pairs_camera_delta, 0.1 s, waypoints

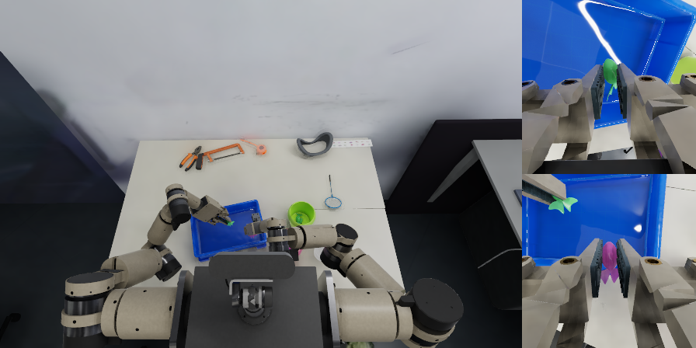R -38 215 1137, -26 24 94, 95 -12 30, 12. L -140 188 1195, 44 42 79, 80 -58 -14, 11. Camera 1241, -2 -52 -85

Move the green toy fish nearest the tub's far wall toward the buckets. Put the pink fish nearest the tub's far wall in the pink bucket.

R: position x=+10 y=+3 z=+4 rotation rx=-0.1 ry=+0.2 rz=+0.2 grip=-12 | L: rotation rx=+0.1 ry=-0.3 rz=+0.1 grip=-7
